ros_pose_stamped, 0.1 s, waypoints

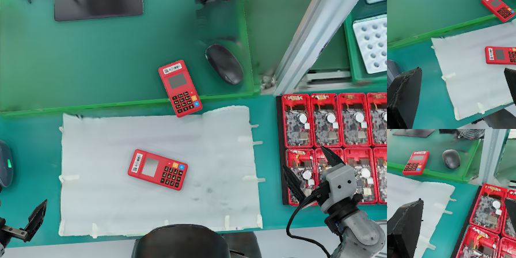R 203 -229 154, 86 38 -34, 38 -92 -7, 80. L 160 285 238, 74 -29 -61, -34 -94 5, 80. Camera 98 -5 939, 22 -1 -97, -7 -100 0
right_pose: {position: {x: 0.2034, y: -0.2292, z: 0.1536}, orientation: {x: -0.808, y: -0.139, z: -0.556, w: 0.137}}
right_gripper: {position: 0.0798}
left_pose: {position: {x: 0.1598, y: 0.2846, z: 0.2376}, orientation: {x: 0.886, y: -0.144, z: 0.431, w: 0.096}}
left_gripper: {position: 0.0798}

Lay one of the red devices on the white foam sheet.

right_pose: {position: {x: 0.2212, y: -0.2078, z: 0.1479}, orientation: {x: -0.818, y: -0.143, z: -0.541, w: 0.131}}
